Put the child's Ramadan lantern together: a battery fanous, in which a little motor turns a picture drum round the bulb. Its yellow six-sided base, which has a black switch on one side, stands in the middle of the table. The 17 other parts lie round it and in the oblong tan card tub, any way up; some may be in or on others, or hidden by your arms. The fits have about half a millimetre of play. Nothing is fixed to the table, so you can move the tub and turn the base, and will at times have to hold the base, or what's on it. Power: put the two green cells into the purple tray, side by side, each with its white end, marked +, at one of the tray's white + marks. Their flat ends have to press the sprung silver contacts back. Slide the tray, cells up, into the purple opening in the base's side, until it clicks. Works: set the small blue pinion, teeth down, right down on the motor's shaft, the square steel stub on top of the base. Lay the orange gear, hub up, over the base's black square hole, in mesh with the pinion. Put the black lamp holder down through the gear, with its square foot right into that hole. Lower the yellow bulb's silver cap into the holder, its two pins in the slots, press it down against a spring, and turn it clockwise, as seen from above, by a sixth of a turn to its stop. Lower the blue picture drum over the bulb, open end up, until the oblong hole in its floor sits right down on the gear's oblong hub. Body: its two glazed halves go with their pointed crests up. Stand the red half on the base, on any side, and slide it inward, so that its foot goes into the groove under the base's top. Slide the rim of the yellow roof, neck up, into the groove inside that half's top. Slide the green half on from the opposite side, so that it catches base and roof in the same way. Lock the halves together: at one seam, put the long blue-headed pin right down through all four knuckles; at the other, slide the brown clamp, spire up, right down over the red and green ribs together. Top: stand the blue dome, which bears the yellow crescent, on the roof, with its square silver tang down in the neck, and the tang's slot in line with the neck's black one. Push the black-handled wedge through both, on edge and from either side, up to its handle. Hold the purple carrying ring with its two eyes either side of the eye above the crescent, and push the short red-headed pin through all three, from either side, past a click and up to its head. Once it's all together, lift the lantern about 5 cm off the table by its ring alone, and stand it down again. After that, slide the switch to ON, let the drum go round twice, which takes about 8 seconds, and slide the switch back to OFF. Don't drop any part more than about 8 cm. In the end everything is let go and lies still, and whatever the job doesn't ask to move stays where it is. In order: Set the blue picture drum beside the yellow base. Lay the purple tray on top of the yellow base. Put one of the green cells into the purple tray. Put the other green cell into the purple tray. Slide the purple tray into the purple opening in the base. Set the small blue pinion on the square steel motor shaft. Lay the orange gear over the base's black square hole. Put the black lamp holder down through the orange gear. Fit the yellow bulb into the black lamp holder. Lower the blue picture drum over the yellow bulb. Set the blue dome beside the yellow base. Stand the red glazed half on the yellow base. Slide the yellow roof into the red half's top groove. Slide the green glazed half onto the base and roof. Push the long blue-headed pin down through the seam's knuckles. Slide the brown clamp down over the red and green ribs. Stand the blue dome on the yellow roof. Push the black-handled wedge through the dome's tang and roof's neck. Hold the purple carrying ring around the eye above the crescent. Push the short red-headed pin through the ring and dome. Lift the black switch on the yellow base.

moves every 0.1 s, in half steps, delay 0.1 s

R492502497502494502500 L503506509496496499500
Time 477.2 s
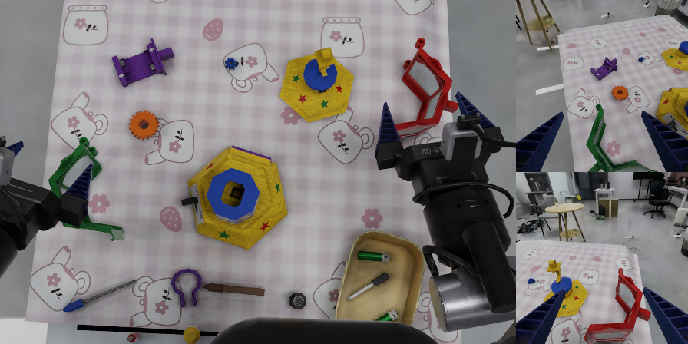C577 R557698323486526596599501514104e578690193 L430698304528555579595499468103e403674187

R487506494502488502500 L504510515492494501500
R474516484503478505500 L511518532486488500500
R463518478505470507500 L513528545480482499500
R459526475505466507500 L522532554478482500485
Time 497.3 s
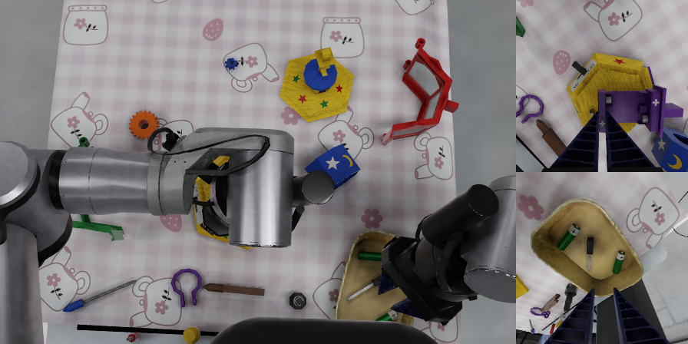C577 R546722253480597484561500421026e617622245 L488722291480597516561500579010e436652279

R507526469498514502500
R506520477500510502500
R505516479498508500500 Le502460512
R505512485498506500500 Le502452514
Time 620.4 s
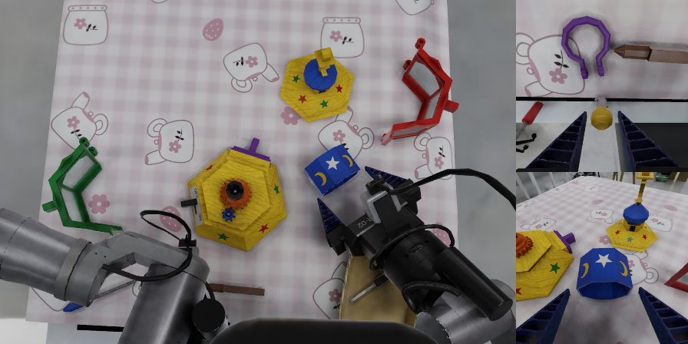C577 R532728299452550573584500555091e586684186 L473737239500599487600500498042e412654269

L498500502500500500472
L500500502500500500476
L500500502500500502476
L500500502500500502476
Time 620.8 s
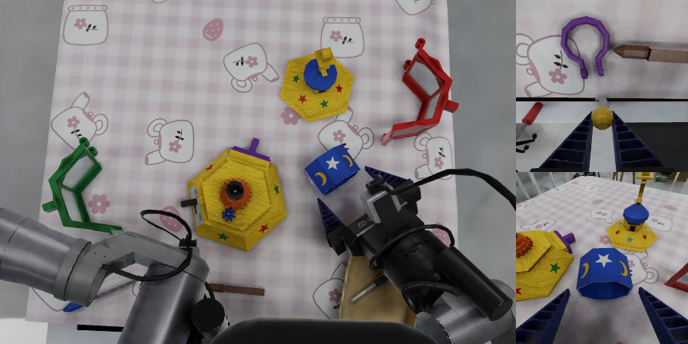C577 R532728299452550573584500555091e586684186 L473737239500599487600499497024e412654269

hold
L497500504
L497500504
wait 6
L500492502
L500484502
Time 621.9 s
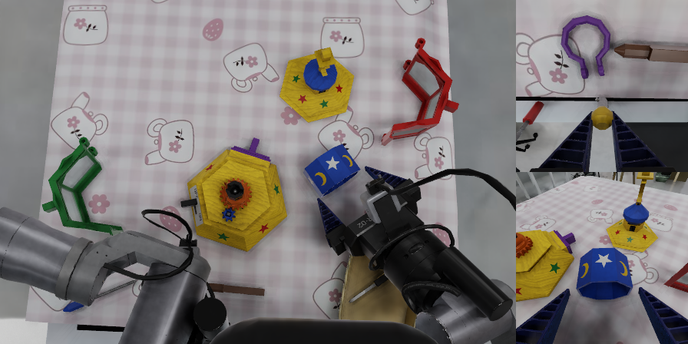C577 R532728299452550573584500555091e586684186 L473737240499599486600500497025e413653269

L505458507
L508438513502498500490
L515418531506496501490
L516404537504496503490
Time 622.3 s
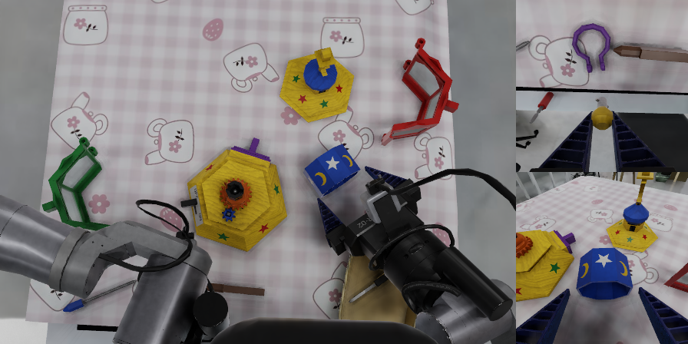C577 R532728299452550573584500555091e586684186 L473727242498599487600502499025e414648272

L522410554506490503490e520446526
L524420565507486505490e523448522
L527450569505484505490
L527478571506482503490
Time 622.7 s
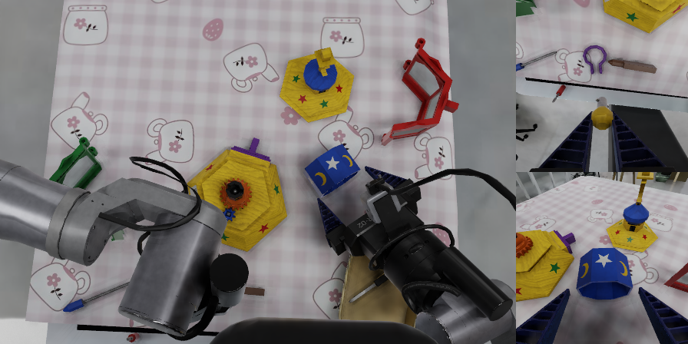C577 R532728299452550573584500555091e586684186 L477710253495599489600506507025e418637277

L522488564504480503490
L524492565500480500490
L526498567498480498490e511484506
L526500567498478498490e513484506
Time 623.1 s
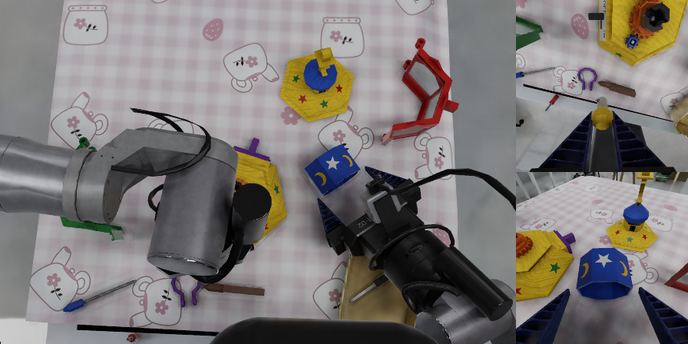C577 R532728299452550573584500555091e586684186 L482707267495599490597507522025e421635278

L515502545498486500490
L517502543497488495490
L522502552495486493490
L521500556495484491490
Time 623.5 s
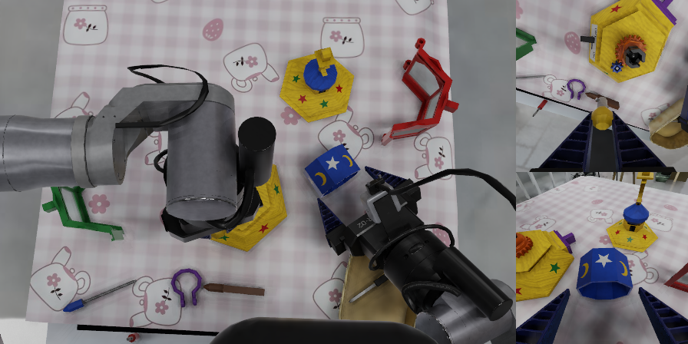C577 R532728299452550573584500555091e586684186 L485707277497599488595506531025e422633279

L517502543495488493490
L515504535497492495490
L514506527497494495490
L513506522497494495490
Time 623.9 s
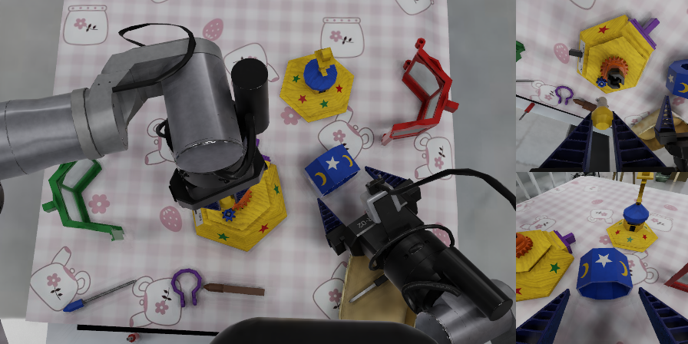C577 R532728299452550573584500555091e586684186 L488707287503599486592503540025e424634280

L510506516499496496490
L508506511
L507504509498498498490
L507504509
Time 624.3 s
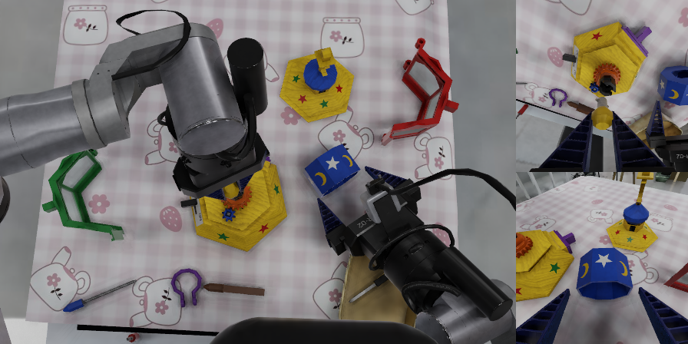C577 R532728299452550573584500555091e586684186 L490708291506599485590502543025e425635280

L505504505
L506506503
L506508503498500498490
L504510503
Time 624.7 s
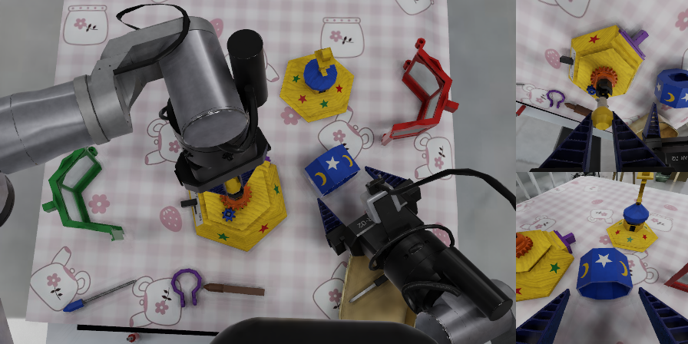C577 R532728299452550573584500555091e586684186 L490709293506599484590501544025e426635280

L502508500
L502506498
L502504498
L502504498
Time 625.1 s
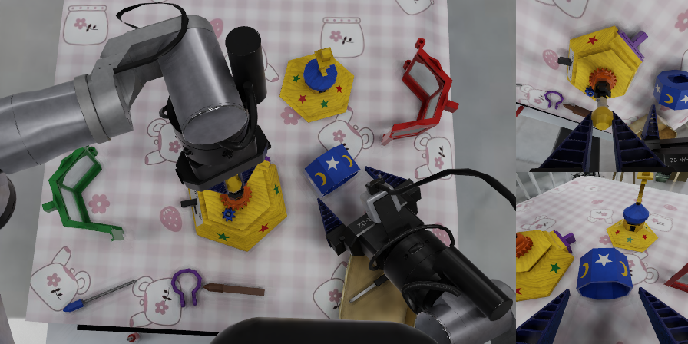C577 R532728299452550573584500555091e586684186 L491710293507598484590501544025e426636280

hold
hold
L500508498
L500512498498500498490
L501516496
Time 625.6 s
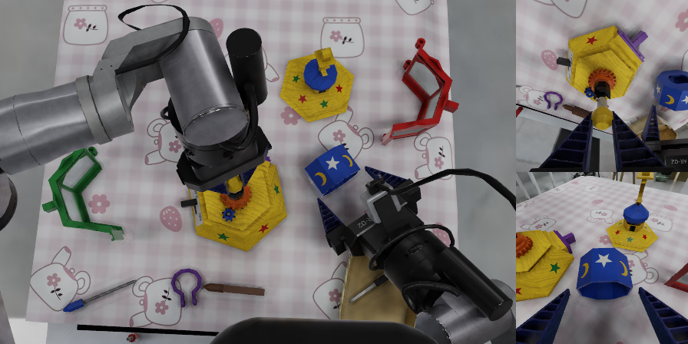C577 R532728299452550573584500555091e586684186 L491711293507598484590501544025e426636280

L500518498
L500518500
L500516500
L500510498
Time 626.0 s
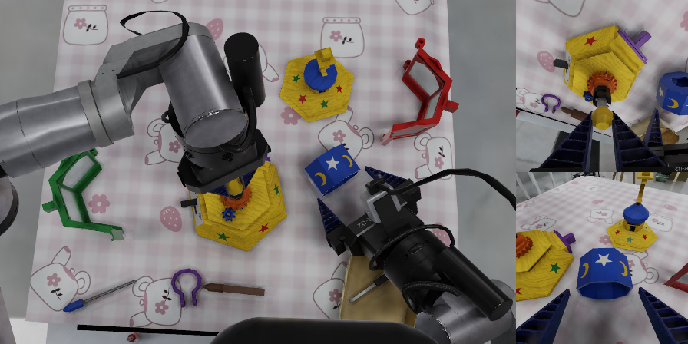C577 R532728299452550573584500555091e586684186 L491714293508598483590500544025e426638280

L500508498
L500508500
L500510500
L500508500
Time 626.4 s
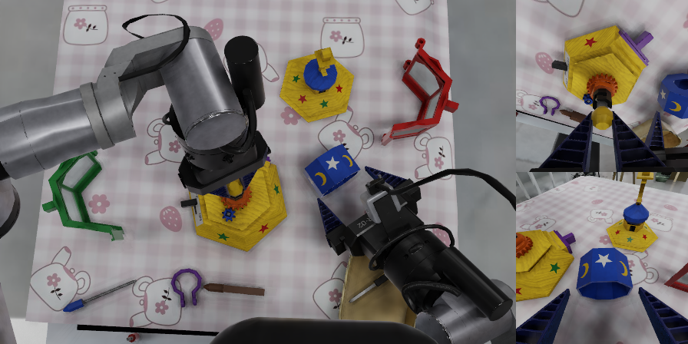C577 R532728299452550573584500555091e586684186 L491716293508598483590500544025e426639280

L500508498
L500508498
L500506498
hold
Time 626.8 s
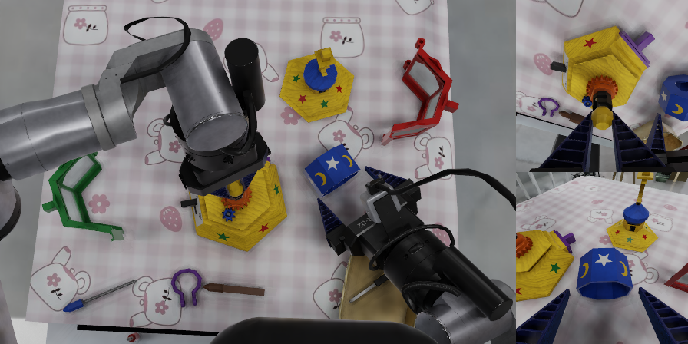C577 R532728299452550573584500555091e586684186 L491717293508598483590500544025e427640280

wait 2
L500502500498510500490
L500502498500520500490
L498500498500528500490
L498500498500536500490
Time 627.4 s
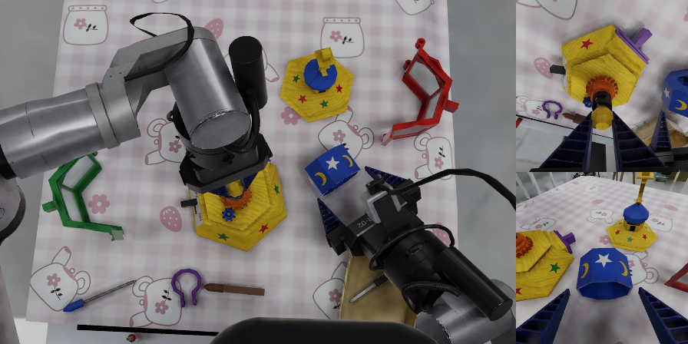C577 R532728299452550573584500555091e586684186 L491717293507598482594500534025e428640280

L500502500500538502490
L500502500500538502490
L498502500500536500490
L498502500500536500490
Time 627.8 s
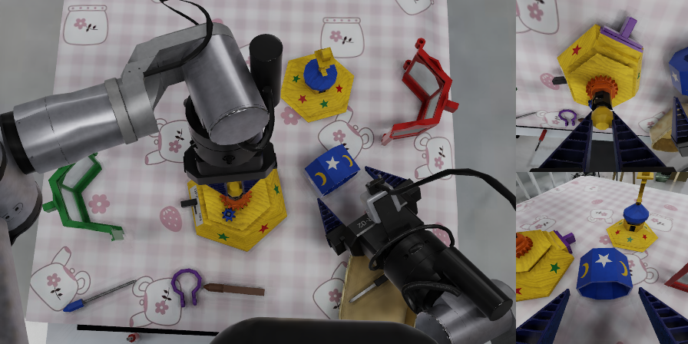C577 R532728299452550573584500555091e586684186 L491717293501598481600500506025e433639281

L498502500500536502490
L500502500500536502490
L500502500500536502490
L498502500500538502490
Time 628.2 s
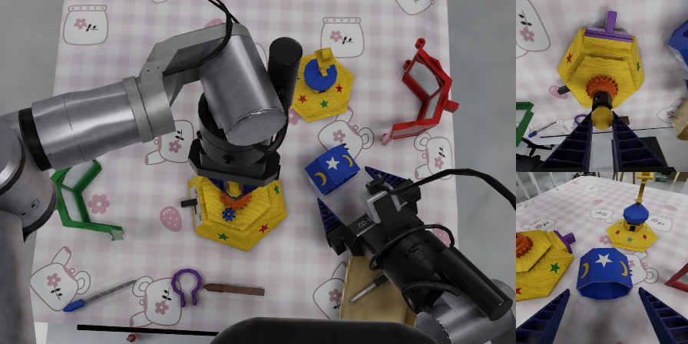C577 R532728299452550573584500555091e586684186 L490717293495598481598501478025e437639282

L498502500500538500490
L500502500500536500490
L500502500500536502490e519480505
L500502500500536502490e519478505
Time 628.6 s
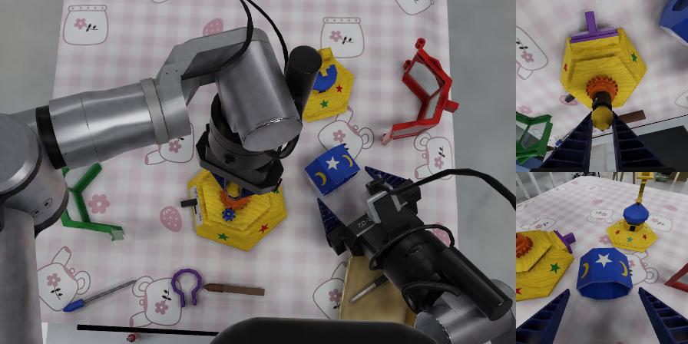C577 R532728299452550573584500555091e586684186 L490717293490598483587501452025e441638283

L498502502500530500490
L500502500500526500490
L500502500500514500490
hold
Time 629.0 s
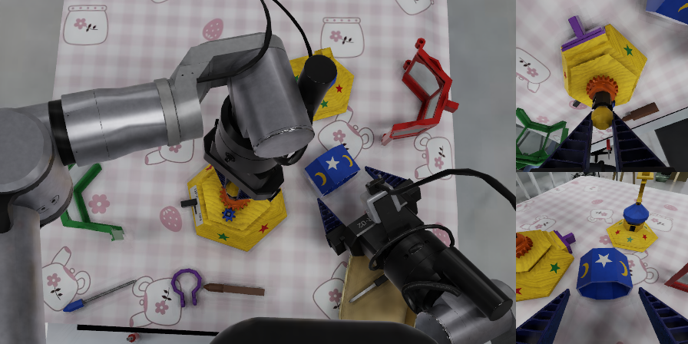C577 R532728299452550573584500555091e586684186 L490717293486598485576501435025e443635283

hold
hold
L500502500500500500514
L500502500500500500511
L500502498500500500508
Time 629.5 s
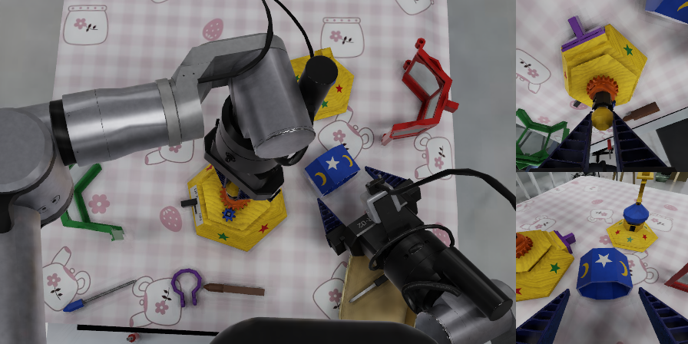C577 R532728299452550573584500555091e586684186 L490717293486598485575501434026e443635283

hold
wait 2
L502492502
L502488502
L505470505
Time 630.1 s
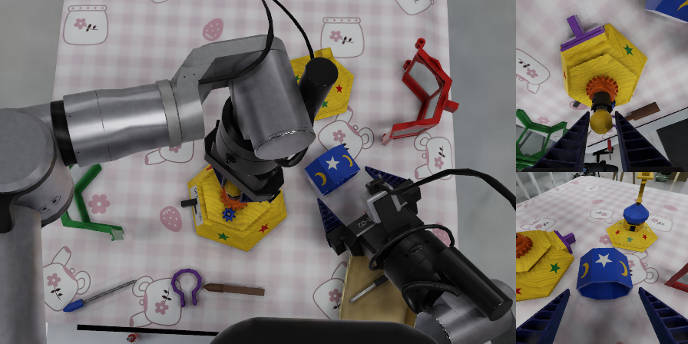C577 R532728299452550573584500555091e586684186 L490718293486598485575501434035e443635283

L507454507
L508454511e508458503
L507460509e508458501
L501478508
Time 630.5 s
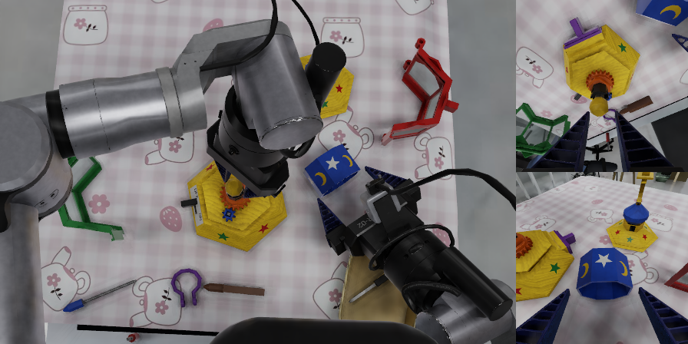C577 R532728299452550573584500555091e586684186 L492710294486598484575500434035e444630284

L499492504
hold
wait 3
R497504508
R492508513
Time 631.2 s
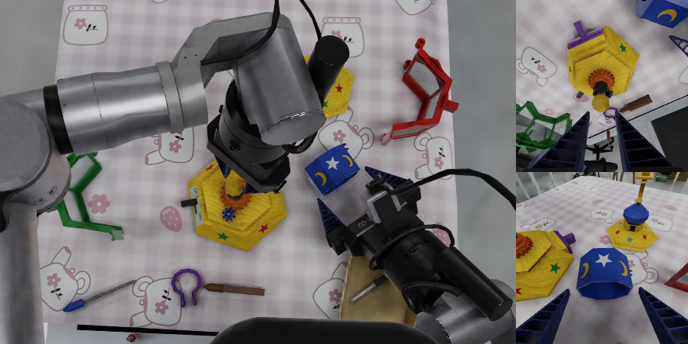C577 R532729299452550573584500555091e585684186 L492708294486598485575501434035e445628284

R487514518
R485516520
R487512518
R492510511
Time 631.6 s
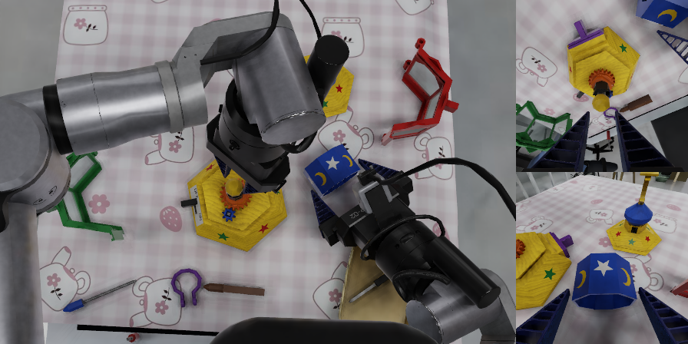C577 R530731303452550573584501554091e583687190 L492708294486598485575501434035e445628284

R494508509
R492508509
R492506511
R492508511
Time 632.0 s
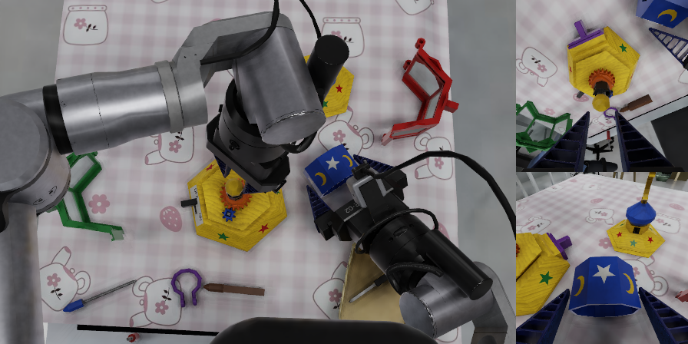C577 R528733305452550573584501555091e582688192 L492708295486598485575501434035e445628284

R494506509
R495504505
R497502504
hold
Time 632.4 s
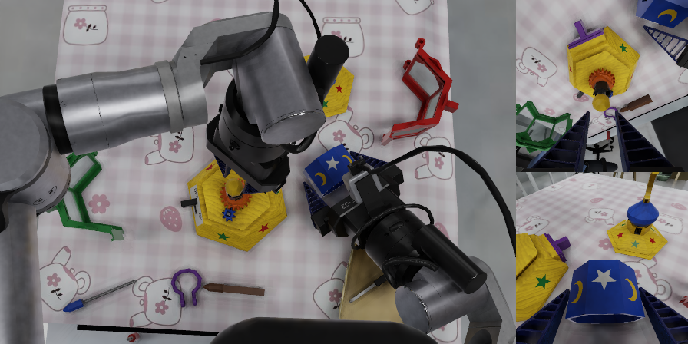C577 R527734306452550572584501555091e581689194 L492708295486598485575501434035e445628284

R500500500500500498460
R500500500500500498460
R498498500500500500460
R498498500502500500460
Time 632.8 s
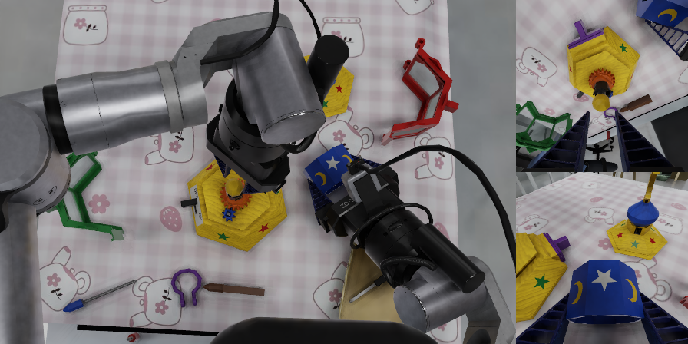C577 R527734307453550573584500555074e580689194 L492708295486598485575501434035e445628284

R500498500502500500460
R500500498500500500460
hold
hold
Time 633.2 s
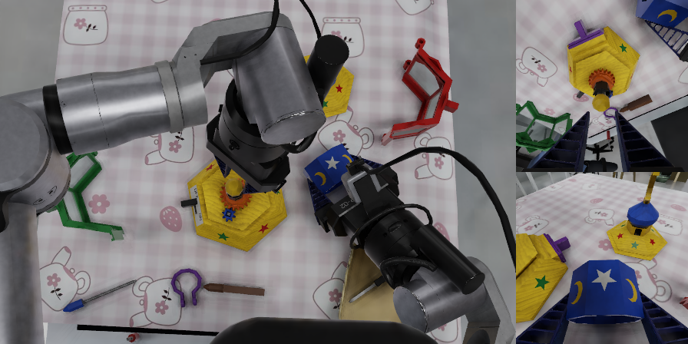C577 R527734307453550573584500554074e580689194 L492708295486598485575501434035e445628284

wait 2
R500492500 L498494502
R500484500 L497488506500496500500
R508460501496504501490 L487486516498486498500
R512442498493508505490 L480486523496476497500
R518428499491512507490 L474492526496472497500e480482499
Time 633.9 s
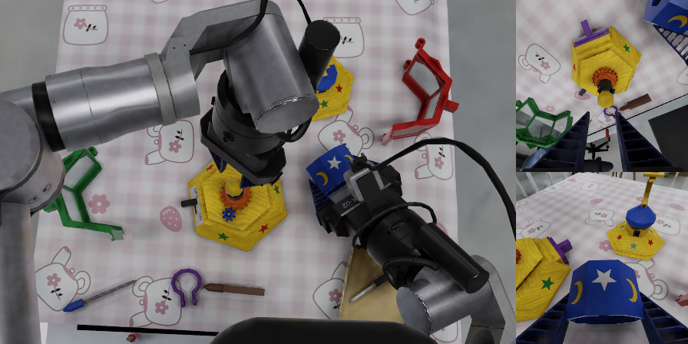C577 R528729306454552572585502553074e580689194 L490706297488598483580500439035e443627284

R523430496487514506490 L474500522496474497500e480484499
R522428502489514506490 L470502526498476500500
R522430500487516508490e512504536 L476502523496474499500
R523428498485518508490e518502550 L480502523496470497500
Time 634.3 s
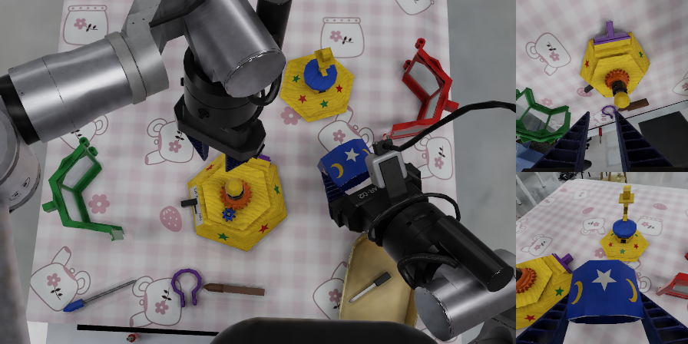C577 R532715304458557570589513543074e579690197 L484705302493597479589497455035e439625283

R520434499487514506490 L483502520496474497500
R510444500485516508490 L495502519496470497500
R507456497478522511490 L505502521496464497500
R492470499478522513490 L511502522495462495506
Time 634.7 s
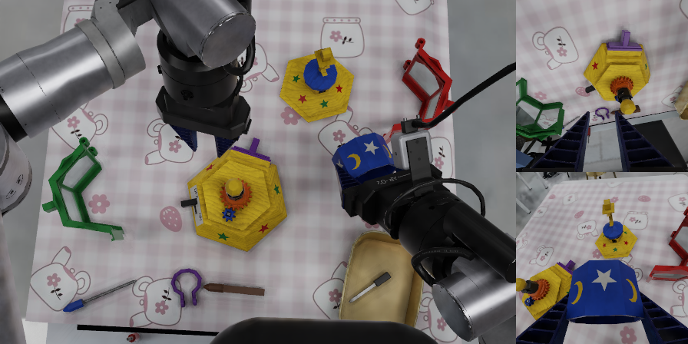C577 R536704303464565567593524527074e580691209 L482705306500597475597494476035e437626283

R484486499478522511490e503494567 L515502521495462495506
R480496499476522510490e512488567 L515502521494462497507
R480500497476522510490 L515502521494462497500
R478498497476522512490 L515504521495462495505
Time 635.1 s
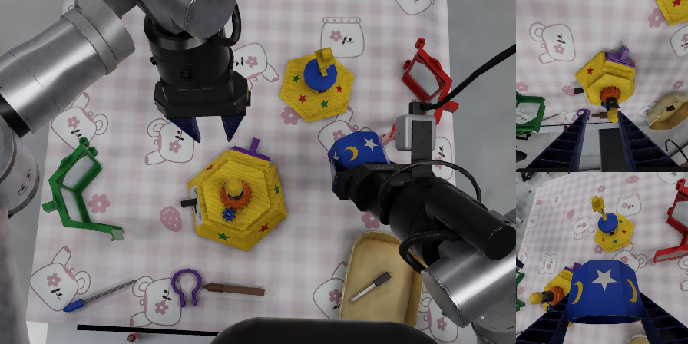C577 R533702302469574560594535504074e580690223 L484705310509596473600491504043e438628283

R478498497476522512490e511478560 L515502521495462495500
R480498497476522512490e552458565 L515502521494462497505
R485502495474520508490 L517502521494464497500
R482500497474522508490 L517504521495464495505
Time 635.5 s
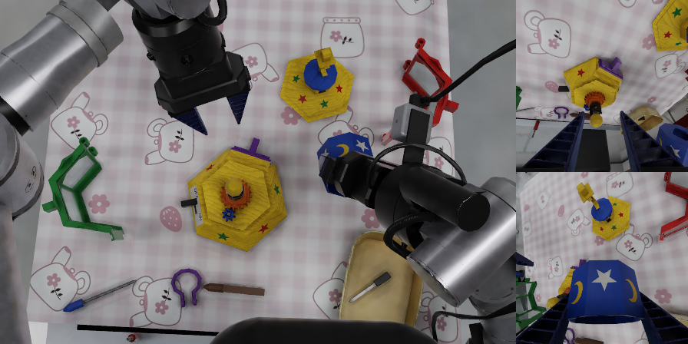C577 R529702300471582550588543480074e582686235 L487705315520594473594490532049e438629283

R482500497476522510490 L515502521495462495500
R483500495476522510490 L513502520494462497506
R483502495474522510490e514466539 L513502522494462497500
R484500497474522510490 L515502521495462495505
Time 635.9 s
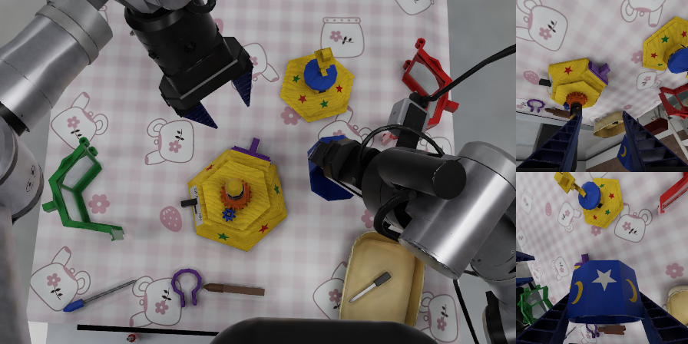C577 R525702299472588538579544457074e585679245 L490705319529593476581489558055e437630283

R482500497474522512490 L513502520495462495500
R481500495476522512490 L515502519495464495505
R482500497476524512490e502480523 L515502519494464497500
R481500495474524512490e503480521 L515502519494464497506
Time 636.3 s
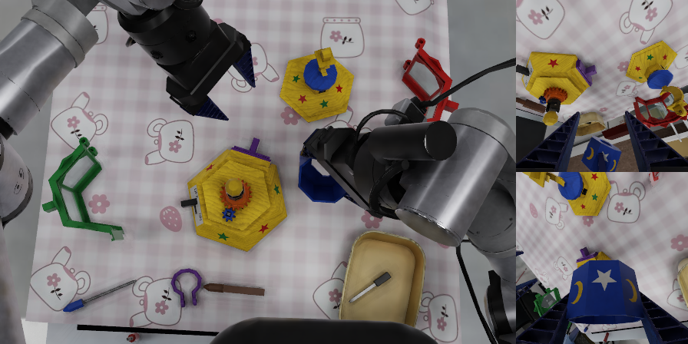C577 R521702298469592526566540436074e585675251 L493705324538591483561490579061e433631282

R485500495474522510490 L515502519495464495500
R481500495474522512490 L513502518495464495505
R480498497474524512490e504486513 L513502518494464497500
R474498496474524512490e510480516 L516502517494466497500
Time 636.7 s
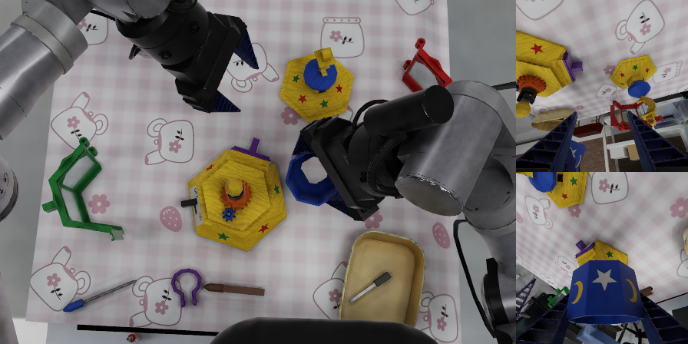C577 R517702296465593513550531419074e583673254 L496704329544589491536492593068e430631282

R472500498474524510490 L516506517494466497500
R450502494476522512490 L527518519494464497500
R432500493476522512490e478492521 L539528520496466497500
R454500497485512508490e499480520 L529522509496482497500
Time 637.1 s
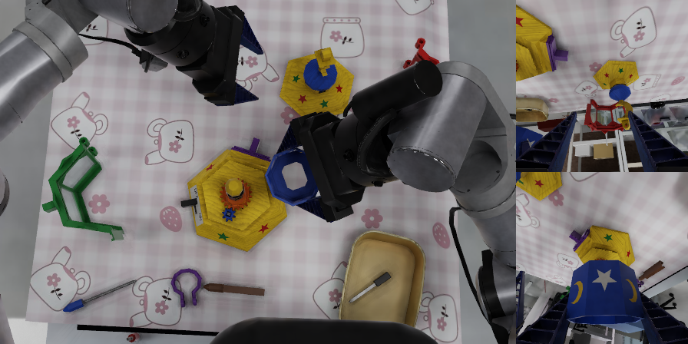C577 R508702295458591503531517407074e581672256 L501706334548588501509494599069e429632281

R462500498489510504490 L533526509496484499505
R444502497483516505490 L545538519496476499505
R436500496483514507490e478488521 L552540514496478497500e538532504
R456504499489510506490e497482516 L542534517498478498500e534530501
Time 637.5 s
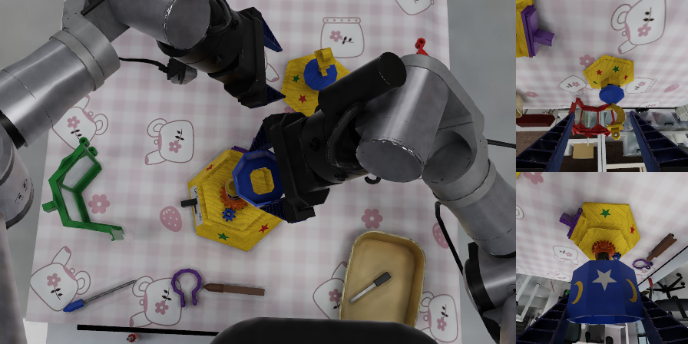C577 R497702294453588497521507402074e577670260 L510712337549587506494497600073e435635282

R474508500493506503490 L539528512498482498500
R478508497493506503490 L533522509498488500500
R480504499495504503490 L523520510498488500500
R486504500496504501490e503490509 L519516509498490500500
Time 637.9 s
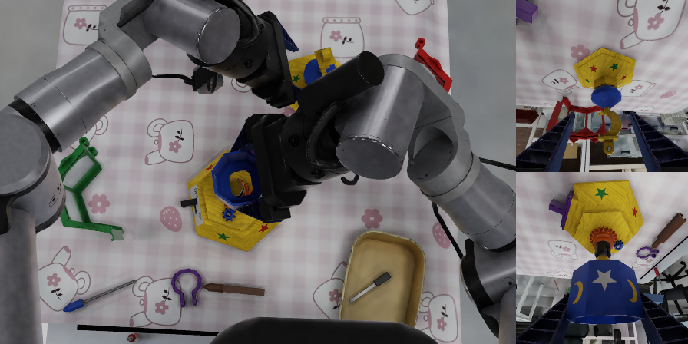C577 R491703294451587495516503401074e576669261 L517717340549587510483499598073e441639283

R490504500e507486509 L514514504
R496504501 L512510504500494500500
R496504499 L510508504
R498504500 L510508500500498500500
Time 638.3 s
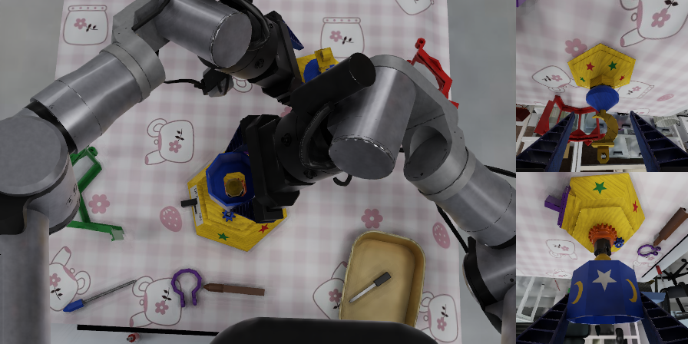C577 R489704294450586494514501401074e576668262 L520719341548587512476500597073e444641282

R498504500498502502490 L510508502500496500500
R498504500 L508508503
R496504501e505492505 L508508503498496500500
R496502501e505490505 L508506503
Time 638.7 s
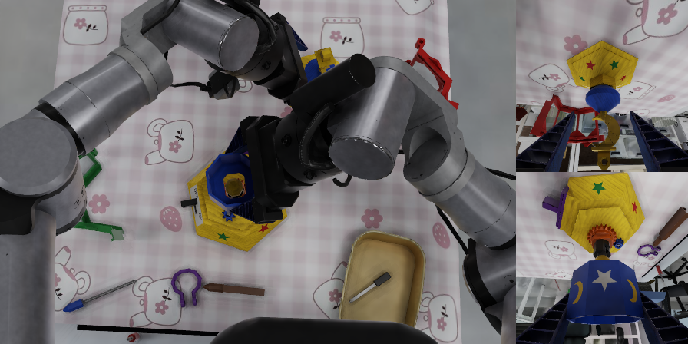C577 R489705294449586494513501401074e576668262 L521721342548587513474500597073e446641282

L506502499
L504500499
hold
hold
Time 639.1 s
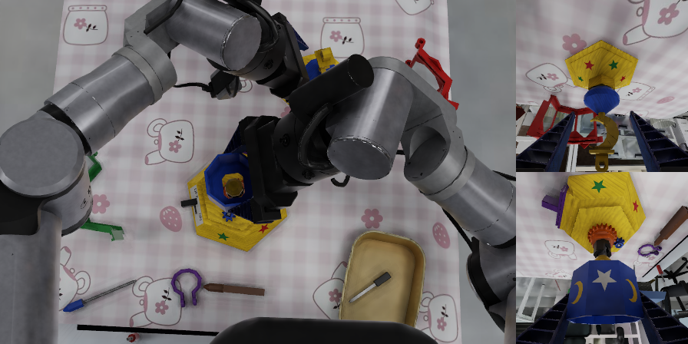C577 R488705294449586494513501401074e577667263 L522721342548587513473500596073e447642282

L503500496
L503500496
hold
hold
hold
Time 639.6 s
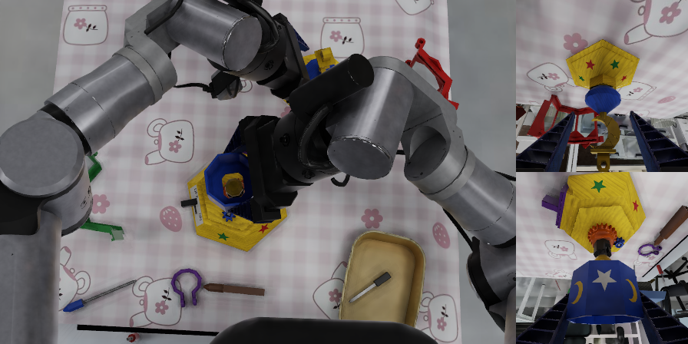C577 R488705294449586494513501401074e577667263 L522721342548587513473500596073e447642282

R500508500
R502516500500498500490
R502520500
R500520500
R500522500
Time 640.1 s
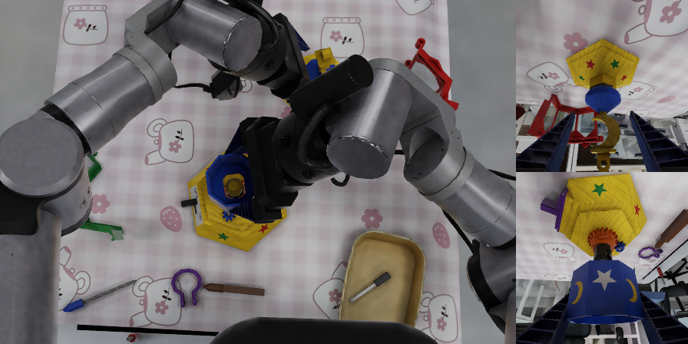C577 R489708294449586493514500401074e577668262 L522721342548587513473500596073e447642282

R500522500
R500520500
R498520498
R498522498
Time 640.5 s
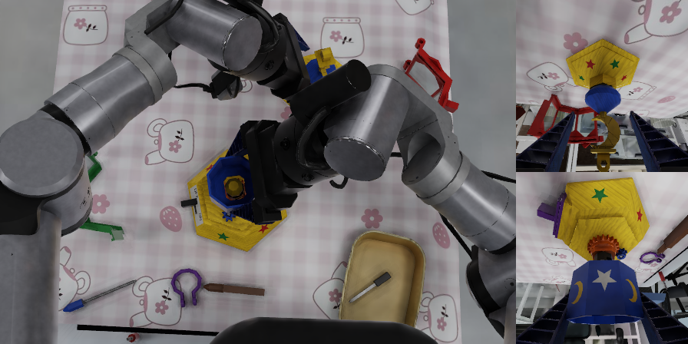C577 R489712294449586493514500401074e577669261 L522721342548587513473500596073e447642282

R498522498
R500524500
R500524500
R500522500
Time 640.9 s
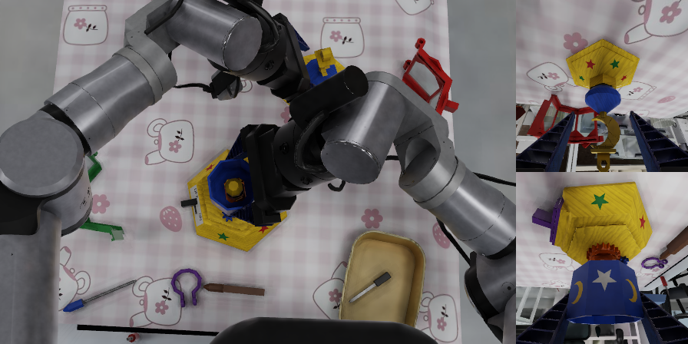C577 R489716294449586493514501401074e577671260 L522721342548587513473500596073e447642282

R498514498
R498512498
R498514500
R500516500
